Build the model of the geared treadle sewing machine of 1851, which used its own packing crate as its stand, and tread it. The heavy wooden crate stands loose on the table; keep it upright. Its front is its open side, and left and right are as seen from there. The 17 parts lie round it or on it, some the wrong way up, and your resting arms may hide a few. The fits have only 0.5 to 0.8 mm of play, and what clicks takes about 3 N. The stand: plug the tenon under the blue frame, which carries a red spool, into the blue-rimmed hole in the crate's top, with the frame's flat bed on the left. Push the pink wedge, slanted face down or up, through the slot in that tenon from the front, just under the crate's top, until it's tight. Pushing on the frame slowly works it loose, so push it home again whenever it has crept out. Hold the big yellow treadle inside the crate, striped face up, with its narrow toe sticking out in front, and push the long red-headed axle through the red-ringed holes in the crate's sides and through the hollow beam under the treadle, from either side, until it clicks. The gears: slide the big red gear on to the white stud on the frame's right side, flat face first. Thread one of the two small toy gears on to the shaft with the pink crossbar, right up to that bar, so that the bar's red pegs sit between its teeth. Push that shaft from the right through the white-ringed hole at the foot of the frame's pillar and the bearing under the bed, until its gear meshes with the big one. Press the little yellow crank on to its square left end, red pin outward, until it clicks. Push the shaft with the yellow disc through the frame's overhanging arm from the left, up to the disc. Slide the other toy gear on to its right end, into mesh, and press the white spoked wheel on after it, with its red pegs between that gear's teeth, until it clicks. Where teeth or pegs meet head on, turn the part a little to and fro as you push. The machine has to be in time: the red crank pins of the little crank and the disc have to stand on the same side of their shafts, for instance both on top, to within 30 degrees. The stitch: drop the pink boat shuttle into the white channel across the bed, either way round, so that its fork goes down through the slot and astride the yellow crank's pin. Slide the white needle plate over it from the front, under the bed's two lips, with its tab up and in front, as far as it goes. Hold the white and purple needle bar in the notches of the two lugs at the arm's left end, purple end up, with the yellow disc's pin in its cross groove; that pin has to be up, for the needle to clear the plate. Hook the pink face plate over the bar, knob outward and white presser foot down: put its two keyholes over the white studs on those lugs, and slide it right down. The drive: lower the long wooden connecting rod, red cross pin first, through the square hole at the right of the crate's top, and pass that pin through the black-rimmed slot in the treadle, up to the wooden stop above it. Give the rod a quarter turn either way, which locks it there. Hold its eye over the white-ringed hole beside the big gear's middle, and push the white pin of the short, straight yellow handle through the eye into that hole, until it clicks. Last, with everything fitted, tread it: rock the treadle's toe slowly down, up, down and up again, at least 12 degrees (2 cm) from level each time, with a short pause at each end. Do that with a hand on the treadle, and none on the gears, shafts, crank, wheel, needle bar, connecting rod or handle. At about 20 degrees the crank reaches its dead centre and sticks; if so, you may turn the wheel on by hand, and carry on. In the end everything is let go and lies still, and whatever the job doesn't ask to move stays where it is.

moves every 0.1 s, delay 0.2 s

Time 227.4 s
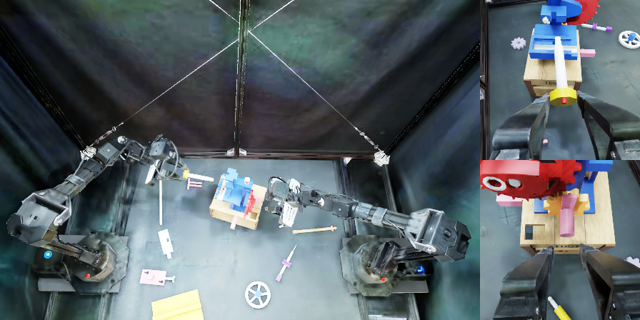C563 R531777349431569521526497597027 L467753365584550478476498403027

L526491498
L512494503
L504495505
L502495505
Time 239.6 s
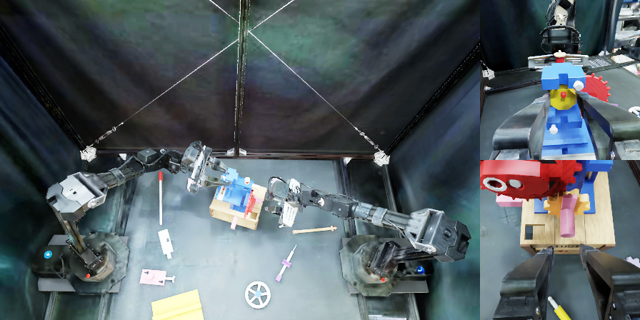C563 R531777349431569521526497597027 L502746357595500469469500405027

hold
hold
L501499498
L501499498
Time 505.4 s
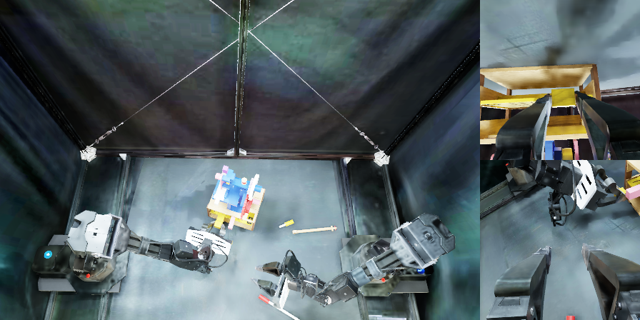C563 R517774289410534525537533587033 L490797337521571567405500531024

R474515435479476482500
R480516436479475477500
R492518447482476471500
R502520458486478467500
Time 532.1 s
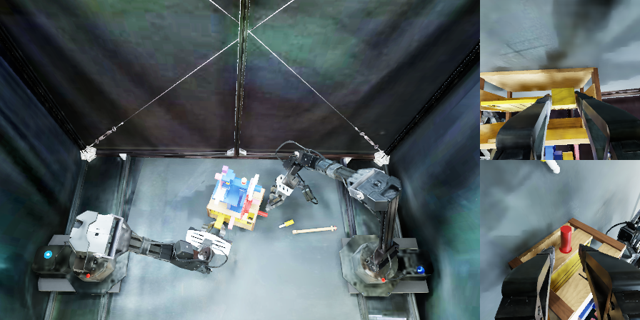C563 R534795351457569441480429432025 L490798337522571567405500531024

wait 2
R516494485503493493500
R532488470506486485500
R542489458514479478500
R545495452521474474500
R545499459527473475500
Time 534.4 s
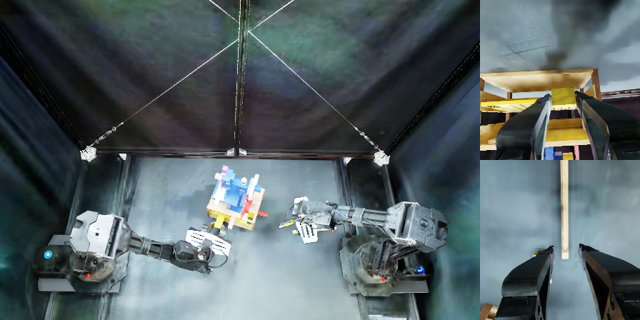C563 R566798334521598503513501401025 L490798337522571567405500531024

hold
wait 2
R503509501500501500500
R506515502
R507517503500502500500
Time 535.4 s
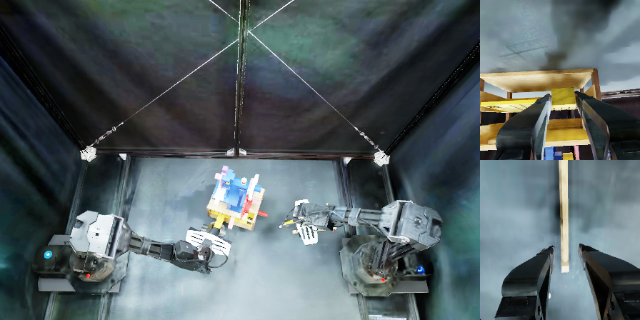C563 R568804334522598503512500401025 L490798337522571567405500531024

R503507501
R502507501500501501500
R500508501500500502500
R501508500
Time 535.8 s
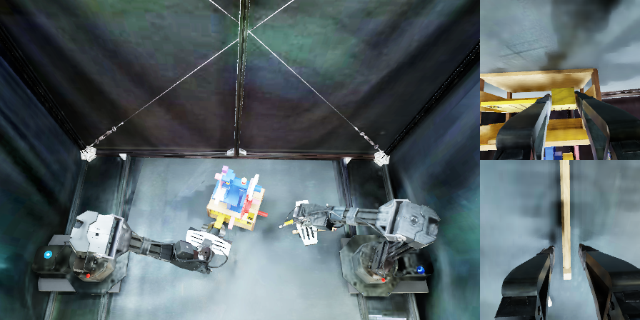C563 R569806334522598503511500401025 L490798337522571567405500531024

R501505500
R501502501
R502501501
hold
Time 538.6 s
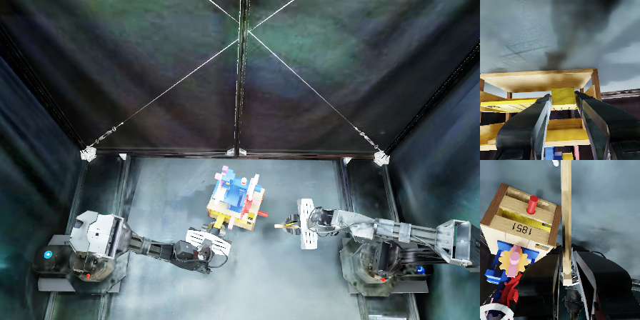C563 R542773329442580517503522403008 L490798337521571567405500531024

R458443500505505545493
R460450504504507543493
R472476516501509534493
R483497525500510526493
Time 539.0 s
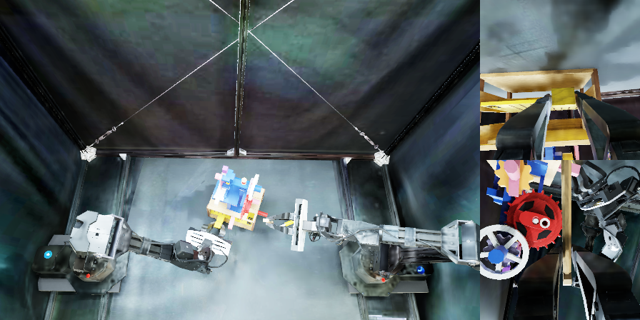C563 R526753327410537523485524404008 L490798337521571567405500531024

R492504520500506515493
R497501511501503507493
R498499504501501503493
R498498502
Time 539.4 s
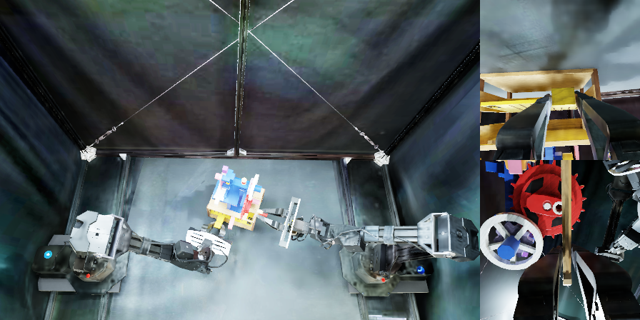C563 R520751333406512532471518406008 L490798337521571567405500531024

R499498502
R499499502
R499499502
hold
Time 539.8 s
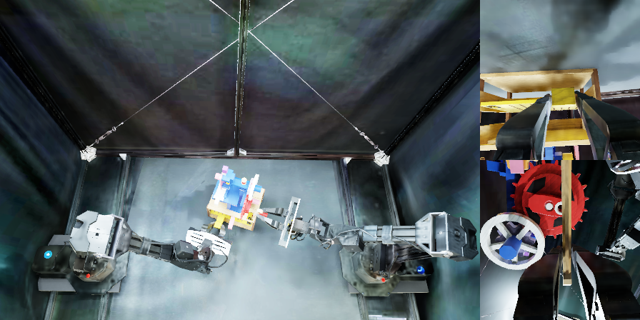C563 R520751333406510532470518406008 L490798337521571567405500531024

hold
hold
hold
hold
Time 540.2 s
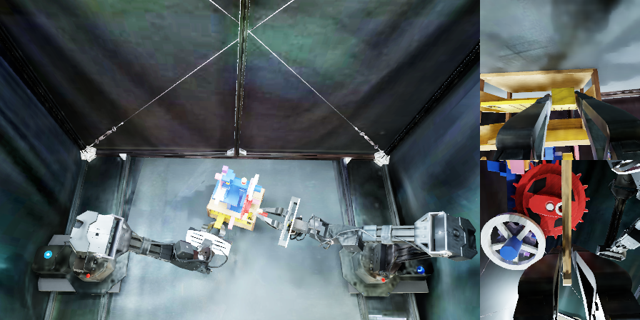C563 R520751334406510532470518406008 L490798337521571567405500531024

R500502501501499501493
R499506500502498502493
R500513502
R500517501
R501519502
R501520502
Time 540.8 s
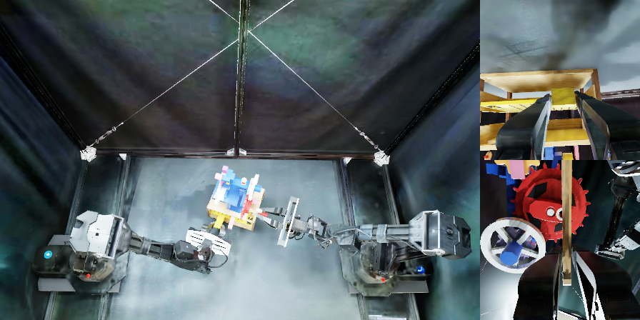C563 R520753334405507531471518406008 L490798337521571567405500531024

R501520502
R501518502
R502513501
R499509502497500499493
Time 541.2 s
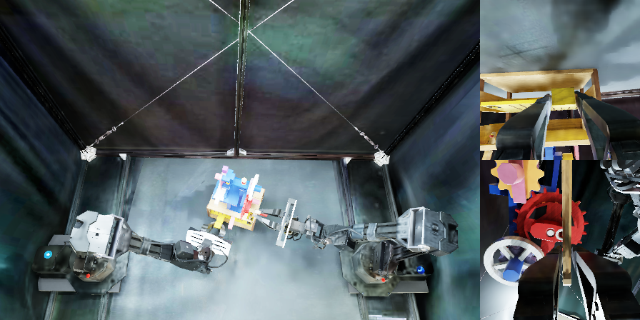C563 R519759335405507531471519406008 L490798337521571567405500531024

R496506503496500498493
R496504503496501498493
R498503502
R500505501
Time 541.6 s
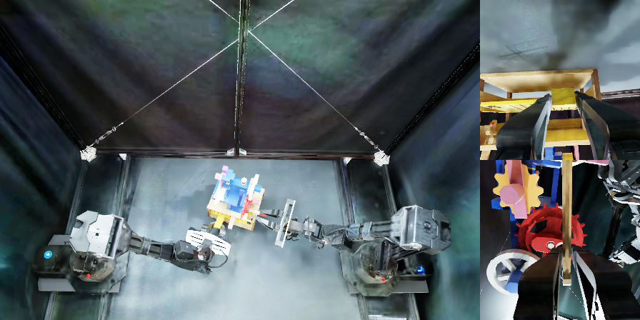C563 R519763336405510531471516406008 L490798337521571567405500531024

R501506500499500499493
R503507500
R503506499
R503505499
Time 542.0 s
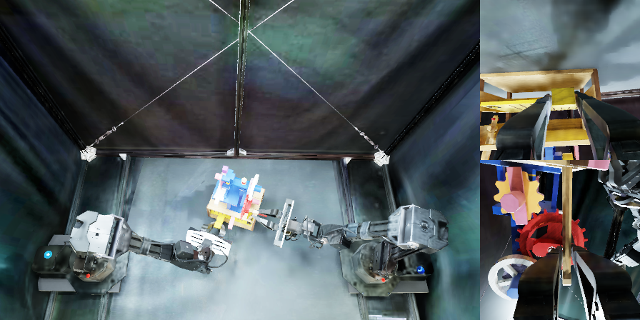C563 R518764336406511531471515406008 L490798337521571567405500531024

R502504499
R502503500
R502502499
R502501500
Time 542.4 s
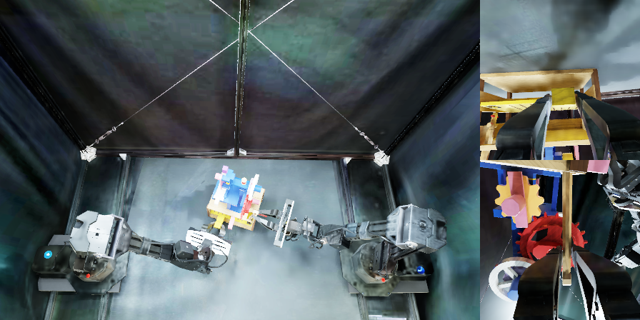C563 R518765336406511531471515406008 L490798337521571567405500531024

R502502500
hold
hold
hold
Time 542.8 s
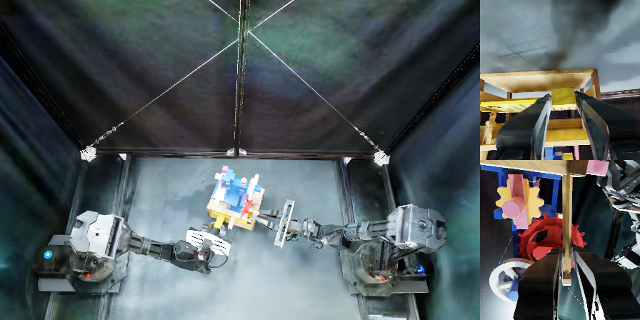C563 R519766336406512531471515406008 L490798337521571567405500531024

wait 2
R503504500500501499493
R505508501500501498493
R504508500
R502507500
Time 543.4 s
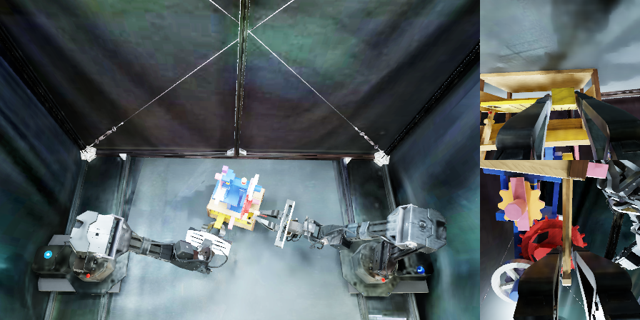C563 R519766336406512532470514406008 L490798337521571567405500531024

R502508500
R501509500
R502509500
R502509500
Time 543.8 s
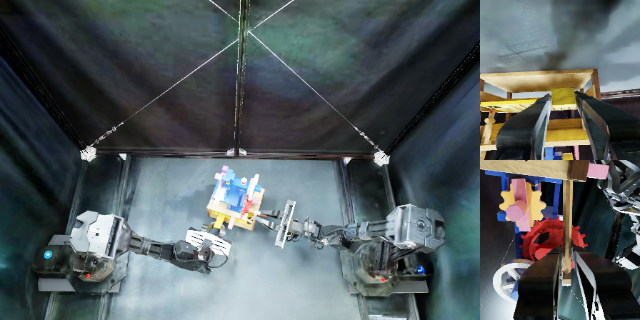C563 R520767336406512532470514406008 L490798337521571567405500531024

R502508501
R502508501
R500508497
R499507493500499498493
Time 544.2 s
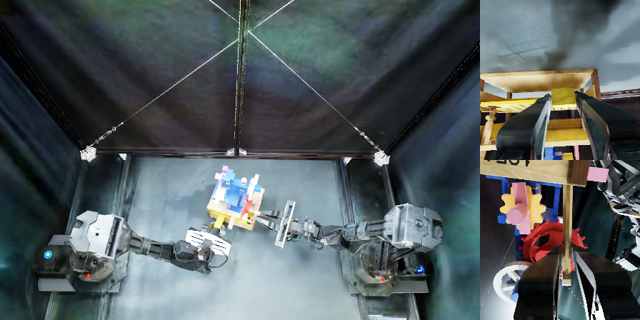C563 R520767337406512532470515406008 L490798337521571567405500531024

R499507492
R499506492
R498506491501498498493
R497505493
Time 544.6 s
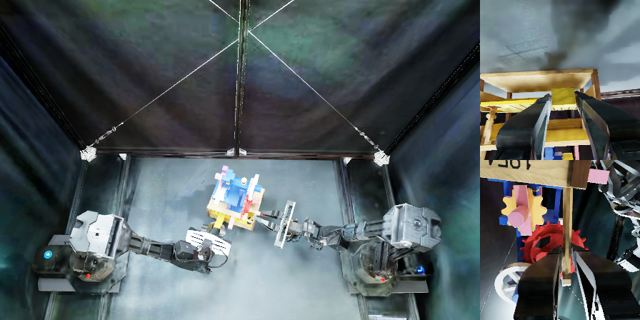C563 R520768337406512533469514406008 L490798337521571567405500531024

R497503496500498499493
R496502499499499500493
R497502500
R497501500
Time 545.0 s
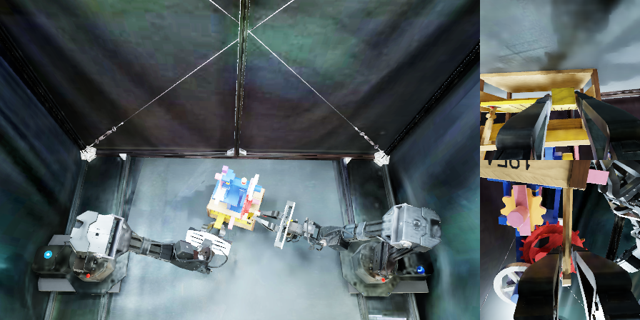C563 R520768337406512533469515406008 L490798337521571567405499531024

R497501499
R497500499
R497500499
R497500499
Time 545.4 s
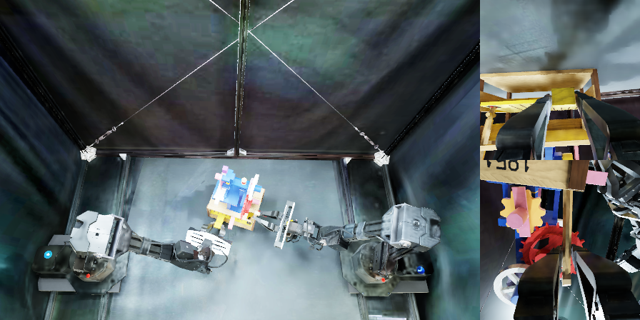C563 R519768337406512533469514406008 L490798337521571567405499531024

R497500499
R498500499
R498499500
hold
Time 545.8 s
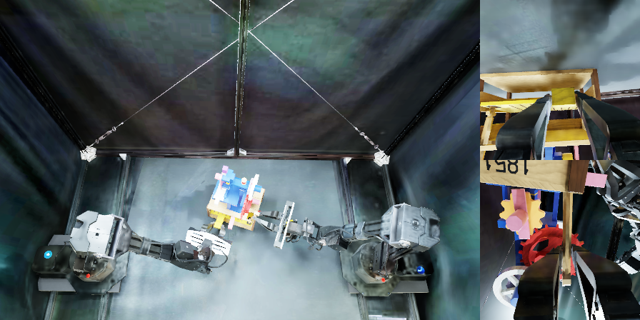C563 R519769337406513532469514406008 L490798337521571567405499531024

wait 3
R500500500
R500501501
R500502501
R500504501
R500503501
hold
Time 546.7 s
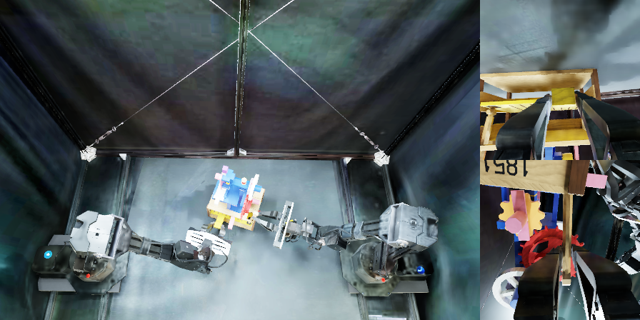C563 R519769337406512532470514406008 L490798337521571567405499531024

hold
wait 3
R497497498501507502493
R494494496501514504493
R494495493501518504493
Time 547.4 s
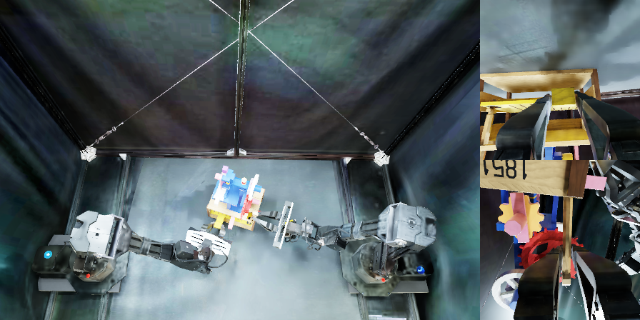C563 R519770337407512533468514406008 L490798337521571567405499531024

R498497495499520505493
R499497496499521505493
R500497496498521505493
R501497496499521505493
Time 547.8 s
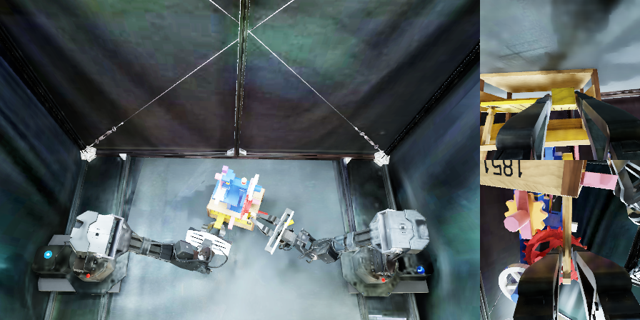C563 R517769337416508553448513416008 L490798337521571567405500531024

R501497495499520505493
R500497494499520504493
R500497493499520504493
R502499495500518503493
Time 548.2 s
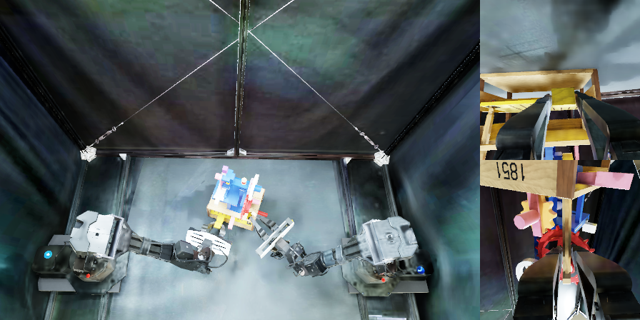C563 R518770337433506574427509433008 L490798337521571567405500531024

R504499498500516503493
R504500499500513502493
R503500499500508501493
R502500499500503500493
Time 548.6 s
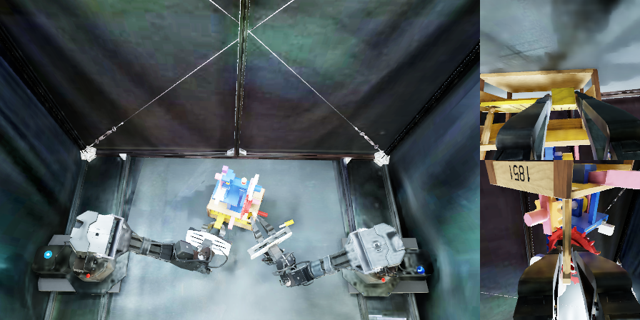C563 R519770337451504587413504451008 L490798337521571567405500531024

hold
hold
hold
hold
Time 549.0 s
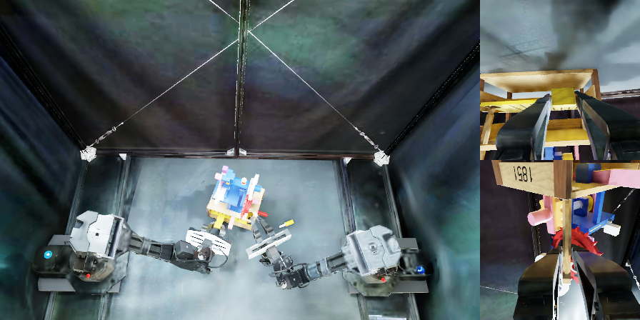C563 R519770337455503589411503455008 L490798337521571567405500531024

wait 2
R501499502500501500518
R501498506500501502518
R502500504499489500513
R504502501499476497500
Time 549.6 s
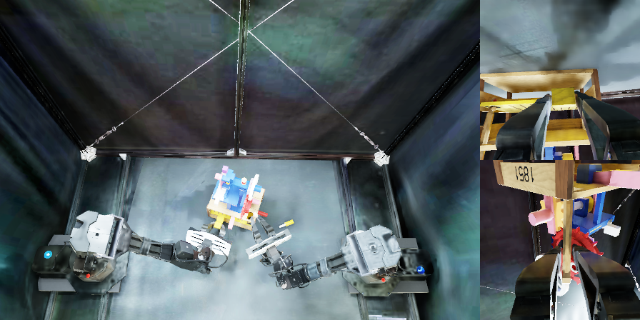C563 R519770337456504590411504455017 L490798337521571567405500531024

R505501501500469494500
R503500501501468494500
R501501500502467493500
R501501499502467493500
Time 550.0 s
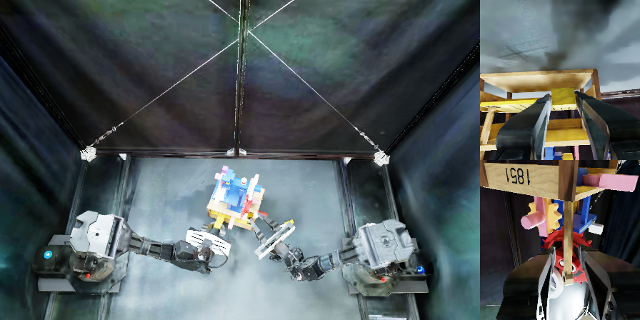C563 R519770337433506574426508433024 L490798337521571567405500531024

R498501496503467493500
R495500494504466493500
R497501495503478495500
R501502497502489497500
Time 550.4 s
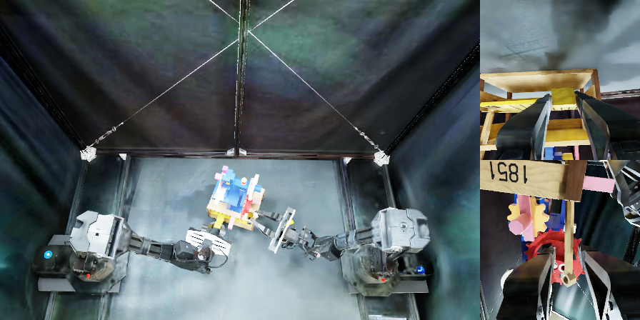C563 R518770336410510542459514410024 L490798337521571567405500531024

R501502495500496499500
R501501498
hold
R502501501
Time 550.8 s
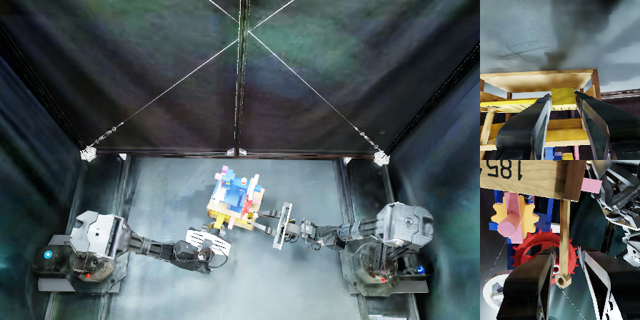C563 R518771335405512529473518405024 L490798337521571567405500531024

R502501501
hold
hold
hold
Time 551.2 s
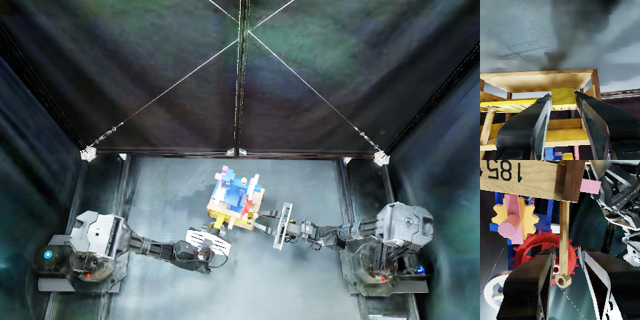C563 R518771335405512529473518405024 L490798337521571567405500531024

R501499502500500500492
R501499504500500500492
R500498503501500500479
R500499503501500500483
R499499501500500500493
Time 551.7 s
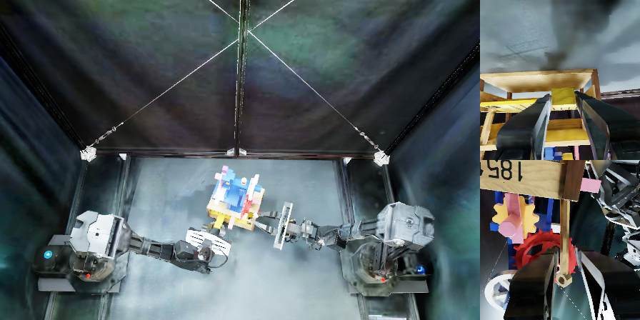C563 R518771335405512529473517405012 L490798337521571567405500531024

R500499502500500500493
R500500501500500500493
hold
hold
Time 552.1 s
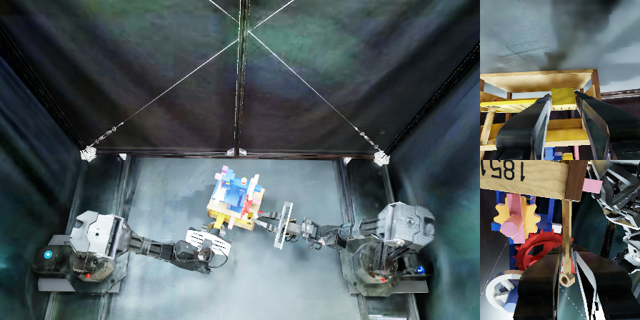C563 R518771336405512529473517405008 L490798337521571567405500531024

R499499502
hold
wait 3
R498499499498507501493
R497499498495513501493
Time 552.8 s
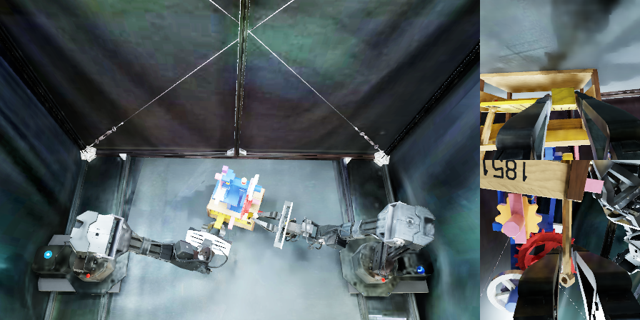C563 R518770336405512529473517405008 L490798337521571567405500531024

R496502497495517501493
R497504500496520501493
R498504500497521500493
R499504500497522500493
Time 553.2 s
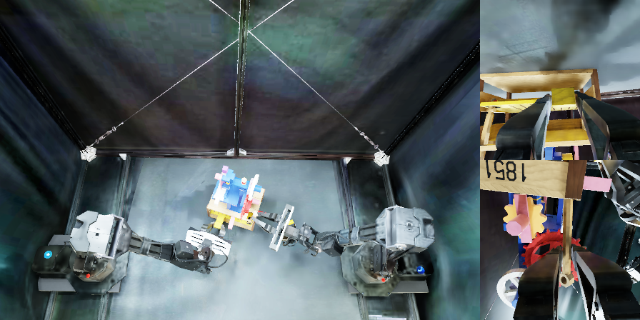C563 R518770337411513544457513410008 L490798337521571567405499531024

R499503500497522500493
R500503500498522500493
R499503499498522500493
R499504498499521499493
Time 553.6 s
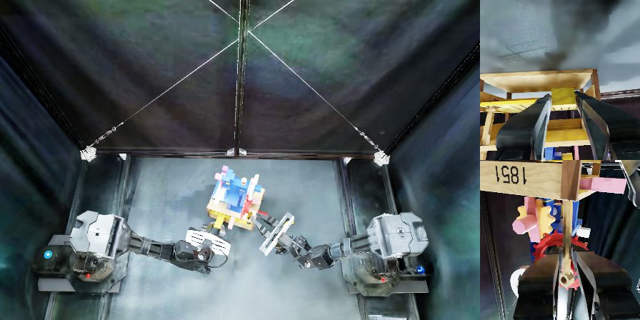C563 R518770338426513566435510425008 L490798337521571567405499531024

R499503497499521499493
R499503497499522499493
R497501497501515499493
R494499498502508497493
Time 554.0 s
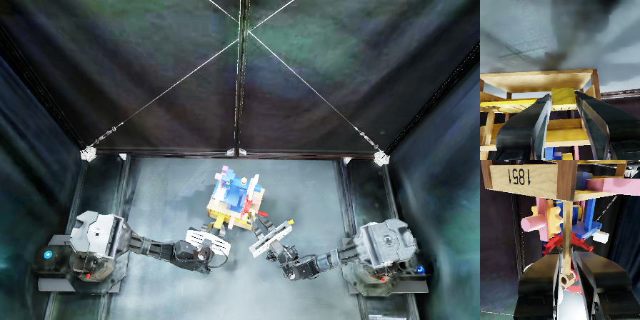C563 R517771339447514583417509445008 L490798337521571567405499531024

R495499498502502497493
R496500497
R497500497
R497500497
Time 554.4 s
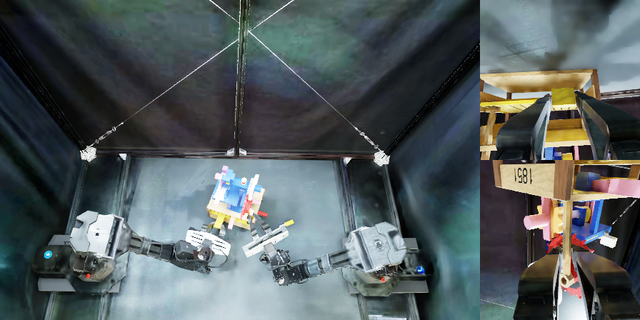C563 R517770339457513589411511455008 L490798337521571567405499531024

R497500497
R497500497
R498500498
R498499498
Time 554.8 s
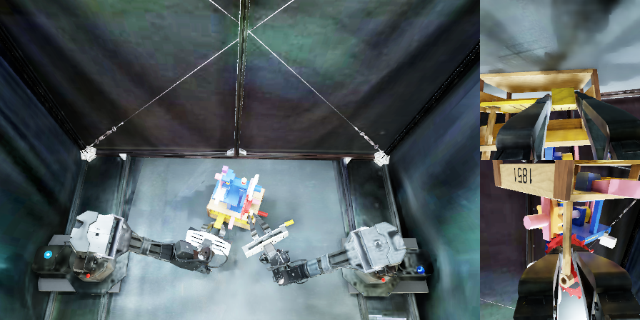C563 R517771339457513589411512455008 L490798337521571567405499531024

R498499498
R498500498
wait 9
R502501500501500499514
R504503501501499498512
R507500496501500499509
